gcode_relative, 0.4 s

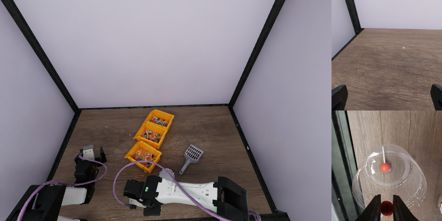R 95 8 77, 1 3 -100, 100 -4 1, 12. L 361 331 97, 95 21 -23, 20 -98 -5, 87. Camera -55 -30 873, 66 -5 -75, -5 -100 1

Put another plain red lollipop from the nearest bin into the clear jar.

T1 G91 G1 X-0.2 Y0.2 Z-12.9 A0.0 B-0.1 C0.5 S11.7
T2 G91 G1 X0.0 Y0.0 Z0.0 A0.0 B0.0 C0.0 S87.6
